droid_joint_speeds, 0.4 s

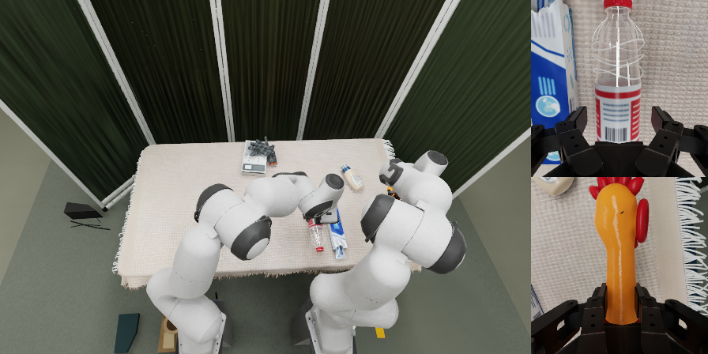R joints -18 5 -20 -132 3 136 -75, 409 -566 168, 0 1 -100, -18 -98 -1, 27. L joints -40 27 -13 -113 11 140 72, 377 -233 85, 2 1 -100, -6 100 1, 71. Camera -148 38 1245, 54 -4 -84, -3 -100 3

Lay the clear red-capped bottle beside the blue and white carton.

[0.06, -0.08, 0.04, -0.10, -0.04, 0.02, -0.02, 1.00, 0.08, -0.30, -0.02, -0.20, -0.12, -0.08, 0.03, 0.17]
